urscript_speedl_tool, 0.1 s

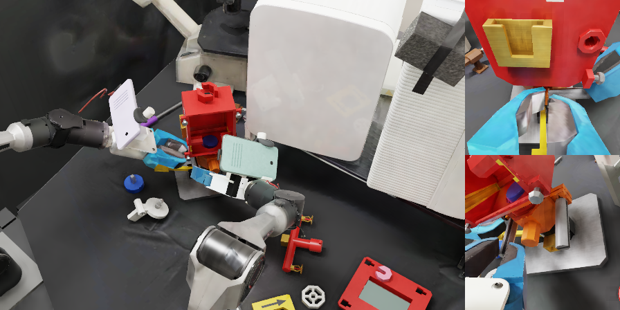R -74 1019 765, -54 48 69, 80 55 24, 13. L -112 1019 827, 84 50 19, 22 0 -98, 9. Camera 1119, 0 78 63, 100 0 0

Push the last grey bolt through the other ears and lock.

speedl(in_tool([0.000, 0.008, 0.002, 0.31, 0.06, 0.41]), a=5) # right
rq_move(255) # right
speedl(in_tool([0.000, 0.000, 0.000, 0.00, 0.00, 0.00]), a=5) # left
rq_move(255) # left
